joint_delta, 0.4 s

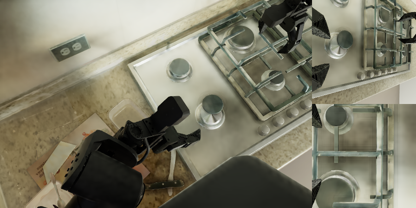R joints -25 -68 21 -65 17 -15 83, 396 -589 96, 0 6 -100, 100 -1 0, 90. L joints -30 17 -55 -136 3 78 -44, 271 -168 178, 0 -77 -64, -100 1 0, 49. Camera 149 19 814, 32 -19 -93, -50 -87 0

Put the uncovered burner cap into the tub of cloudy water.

R707329409251339661446501 L500500500500500500500501
